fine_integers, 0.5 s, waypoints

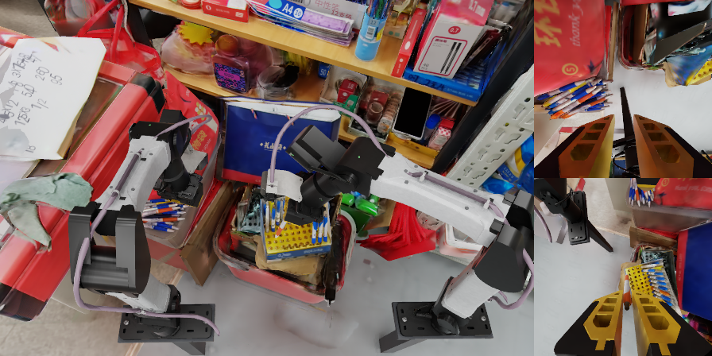R 186 39 193, -3 48 -88, 99 -10 -9, 9. L 253 269 119, -3 -8 -100, -31 -95 8, 21. Camera -158 87 959, 49 0 -87, -1 -100 0
18584,3863,19340,-20292,-17999,-4257,925,25303,26872,11948,30230,-4755,-325,2145

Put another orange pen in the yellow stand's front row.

20349,3562,14006,-17803,-20492,-757,0,23101,31784,8860,25584,-21850,-676,1436
